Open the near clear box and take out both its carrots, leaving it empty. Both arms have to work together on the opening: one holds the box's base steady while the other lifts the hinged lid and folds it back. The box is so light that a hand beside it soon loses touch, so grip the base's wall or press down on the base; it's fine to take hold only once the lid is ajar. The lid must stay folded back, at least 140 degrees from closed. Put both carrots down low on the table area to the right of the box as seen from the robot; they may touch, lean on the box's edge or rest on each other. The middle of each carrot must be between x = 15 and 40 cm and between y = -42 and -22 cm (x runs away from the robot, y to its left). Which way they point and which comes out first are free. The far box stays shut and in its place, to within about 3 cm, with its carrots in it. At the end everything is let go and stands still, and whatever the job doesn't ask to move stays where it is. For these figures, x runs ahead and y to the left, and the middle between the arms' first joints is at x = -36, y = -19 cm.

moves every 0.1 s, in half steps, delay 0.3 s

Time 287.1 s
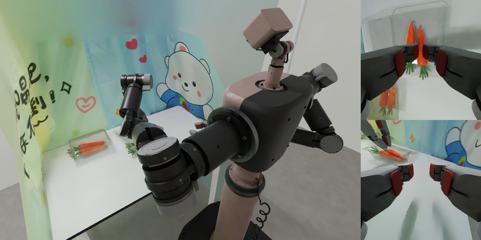C534 R519674479423536552551486585051e656633402 L449680464505596528562519423022e459597380

L500500500500500500506
L500498500500500500505
hold
hold
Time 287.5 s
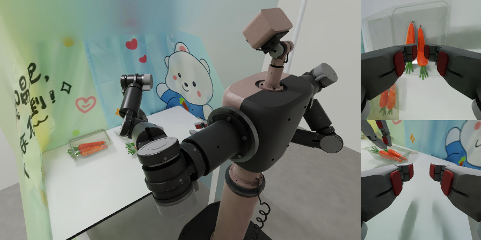C534 R519674479423536552551486585051e656633402 L449680464505596528562519423027e459597380

L500500500500500500507
hold
hold
L500500500500500500508
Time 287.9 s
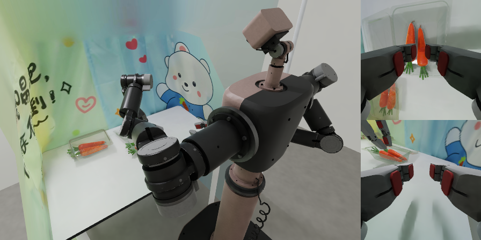C534 R519674479423536552551486585051e656633402 L449680464505596528562519423027e459597380

hold
hold
L500500502500500500508
hold
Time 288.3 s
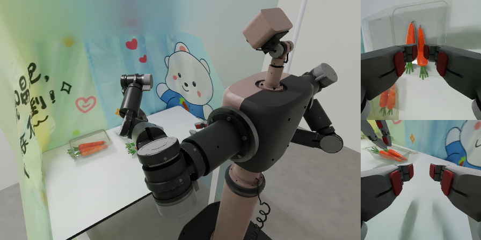C534 R519674479423536552551486585051e656633402 L449680464505596528562519423022e459597380

hold
L500500500500500500509
hold
hold
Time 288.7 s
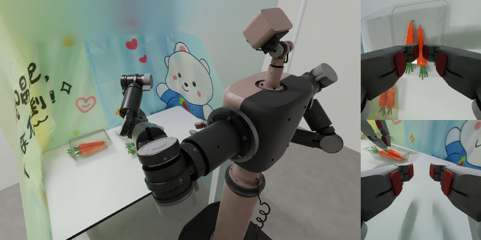C534 R519674479423536552551486585051e656633402 L448680464505596527562518424030e459597380

L500500500500500500509
hold
hold
L500500500500500500507
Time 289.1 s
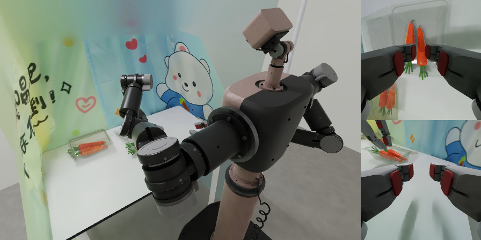C534 R519674479423536552551486585051e656633402 L448680464505596527562518424029e459597380

hold
hold
L500500500500500500507
hold
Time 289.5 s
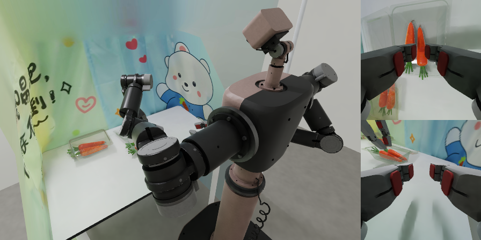C534 R519674479423536552551486585051e656633402 L448680464505596527562518424024e459597380

hold
L500500500500500500506
hold
hold
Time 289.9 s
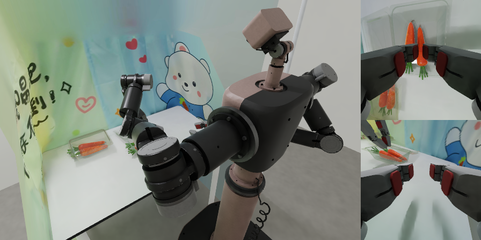C534 R519674479423536552551486585051e656633402 L448680464505596527562518424023e459597380

L500500500500500500506
hold
hold
L500500500500500500506
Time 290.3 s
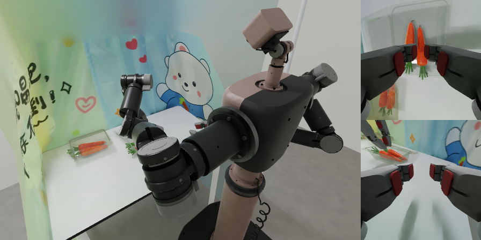C534 R519674479423536552551486585051e656633402 L448680464505596527562518424030e459597380

L500500500500500500505
hold
hold
L500500500500500500507
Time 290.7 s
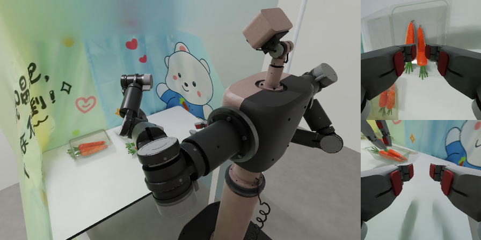C534 R519674479423536552551486585051e656633402 L449680464505596527562518424022e459597380

hold
hold
L500500500500500500508
hold
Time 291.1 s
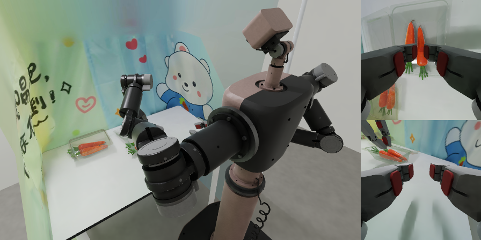C534 R519674479423536552551486585051e656633402 L448680464505596527562518424022e459597380

hold
L500500500500500500509
hold
hold
